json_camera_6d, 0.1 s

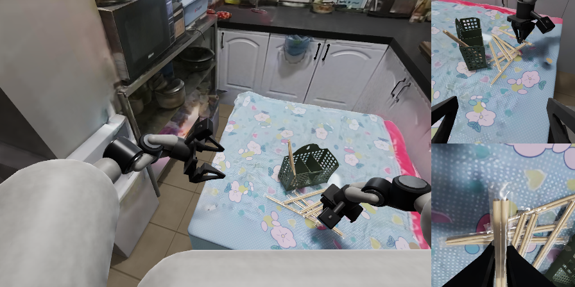R 350 225 676, -17 66 73, -63 -64 43, 10. L 13 50 578, 89 31 33, 1 72 -70, 89. Base. Camera 730, 0 -70 -71
{"right": {"position": [0.350, 0.225, 0.676], "rotation": [-0.757, 0.384, -0.529, -0.630, -0.644, 0.434], "gripper": 0.010}, "left": {"position": [0.013, 0.050, 0.578], "rotation": [0.452, -0.623, -0.639, 0.006, 0.718, -0.696], "gripper": 0.089}, "base": [0.000, 0.000, 0.000]}

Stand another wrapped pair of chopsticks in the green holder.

{"right": {"position": [0.338, 0.202, 0.674], "rotation": [-0.813, 0.280, -0.510, -0.527, -0.725, 0.443], "gripper": 0.004}, "left": {"position": [0.013, 0.049, 0.578], "rotation": [0.452, -0.623, -0.638, 0.007, 0.718, -0.696], "gripper": 0.089}, "base": [0.000, 0.000, 0.000]}
